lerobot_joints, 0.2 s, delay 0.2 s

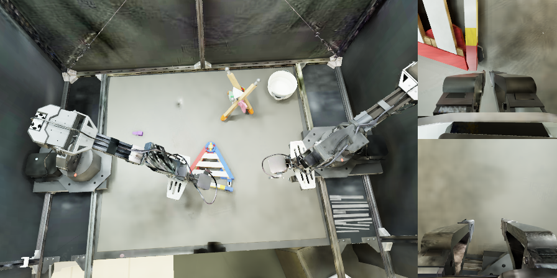R joints 29 -29 51 -6 60 28, -94 -275 126, -2 17 -99, 100 9 0, 33. L joints -14 16 23 1 51 3, -83 106 27, -1 -2 -100, -96 27 0, 4. Camera -283 1 1022, 34 -1 -94, -5 -100 -1
{"right_j1.pos": 29.4, "right_j2.pos": -28.8, "right_j3.pos": 50.5, "right_j4.pos": -6.0, "right_j5.pos": 60.2, "right_j6.pos": 27.9, "right_grip.pos": 51, "left_j1.pos": -14.2, "left_j2.pos": 16.2, "left_j3.pos": 22.9, "left_j4.pos": 0.9, "left_j5.pos": 51.4, "left_j6.pos": 3.4, "left_grip.pos": 6}

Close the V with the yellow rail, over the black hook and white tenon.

{"right_j1.pos": 29.4, "right_j2.pos": -28.8, "right_j3.pos": 50.5, "right_j4.pos": -6.0, "right_j5.pos": 60.2, "right_j6.pos": 27.9, "right_grip.pos": 52, "left_j1.pos": -16.5, "left_j2.pos": 26.4, "left_j3.pos": 7.5, "left_j4.pos": 1.0, "left_j5.pos": 57.8, "left_j6.pos": 1.4, "left_grip.pos": 4}
